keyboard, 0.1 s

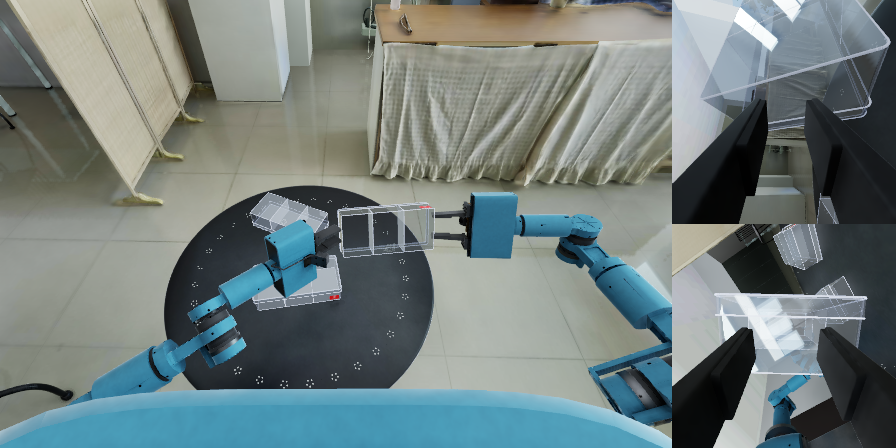R 228 550 474, -98 14 13, 5 85 -52, 41. L -6 552 447, 74 13 65, 2 98 -22, 23. Base. Head 0 50. Camera 730, 0 75 66, 100 0 0

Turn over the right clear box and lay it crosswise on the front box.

R> a5 r2 s3 i3 q1 j1 L> a5 r3 s2 i4 e2 x1
